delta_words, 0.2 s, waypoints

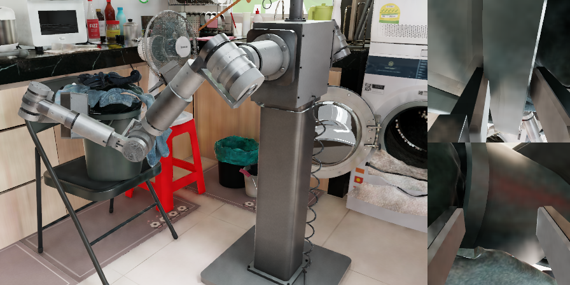R -265 364 1623, -80 51 -33, 30 80 52, 38. L -420 377 1304, 37 29 88, 0 -95 31, 21. Camera 1064, 0 34 94, 100 0 0

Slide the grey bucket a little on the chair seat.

R left 5 down 4 near 1 cw 1 close 1 L left 6 up 1 near 1 cw 2 close 21
